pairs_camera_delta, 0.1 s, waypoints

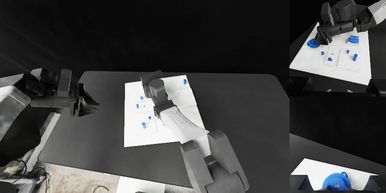R 23 -51 682, -29 -59 75, 94 -34 10, 30. L -200 46 505, 87 9 49, 24 78 -57, 31. Camera 598, -12 -54 -83

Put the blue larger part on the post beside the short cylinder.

R: position x=-2 y=+4 z=+5 rotation rx=+0.5 ry=+0.1 rz=-0.1 grip=-30 | L: position x=+0 y=+0 z=+1 rotation rx=-0.3 ry=+0.2 rz=+0.0 grip=+1
